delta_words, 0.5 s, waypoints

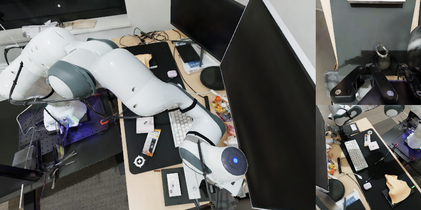R 192 739 69, 0 100 0, -10 0 99, 35. Camera 766, -1 86 51, 100 1 0

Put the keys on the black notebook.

R left 1 up 1 cw 1 open 16
